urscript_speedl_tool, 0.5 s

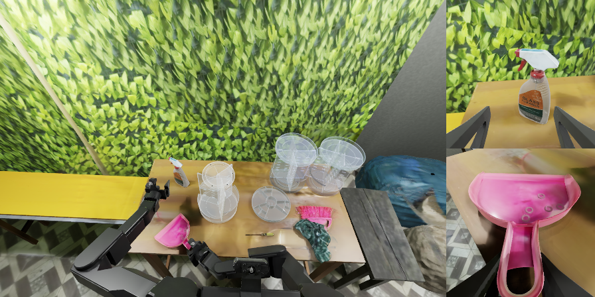R -177 1144 376, -65 52 55, 65 0 76, 37. L -333 959 650, 13 18 97, 99 0 -14, 68. Camera 1170, -1 73 68, 100 1 0

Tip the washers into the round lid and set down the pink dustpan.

speedl(in_tool([0.001, 0.035, -0.156, 0.30, 0.00, -0.15]), a=5) # right
rq_move(255) # right
speedl(in_tool([0.000, 0.000, 0.000, 0.00, 0.00, 0.00]), a=5) # left
rq_move(79) # left
